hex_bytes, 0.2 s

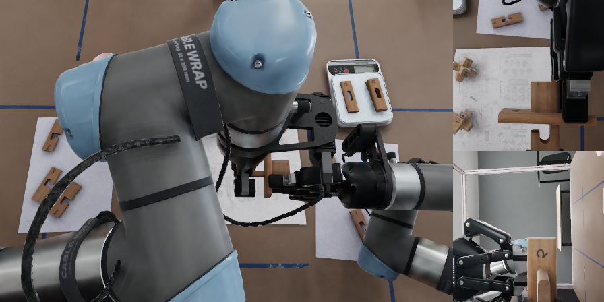R 79 520 135, -100 -4 1, -4 100 -4, 28. L 27 510 160, 0 100 -1, -1 -1 -100, 28. Camera 809, 1 94 34, 100 -1 0

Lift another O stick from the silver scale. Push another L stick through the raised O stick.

7F68088057FB7F48047D1800800800800800800FEB
